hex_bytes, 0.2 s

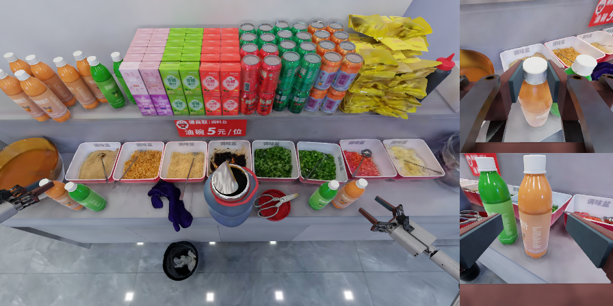R 496 737 259, -49 26 83, 86 1 51, 78. L -653 668 308, 36 43 83, 92 -1 -39, 28. Base. Camera 882, -1 84 54, 100 1 0

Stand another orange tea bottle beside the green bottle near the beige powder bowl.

8008008008008008000037B37FA81C800800800FFF800800800
